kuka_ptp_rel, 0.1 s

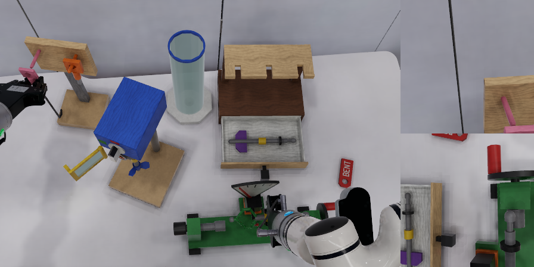R joints 64 85 21 116 43 -75 19, 296 -112 108, 34 4 -94, -94 0 -34, 15. L joints -48 -59 -21 -73 1 5 78, 568 307 206, 78 -19 -60, -24 -97 0, 14. Camera 133 33 914, 39 -4 -92, -9 -100 0

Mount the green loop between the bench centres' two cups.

R: PTP_REL {A1 0.09, A2 0.81, A3 -0.61, A4 -0.39, A5 -0.66, A6 -0.35, A7 0.13}
R: GRIP(0.1)
L: GRIP(0.0)
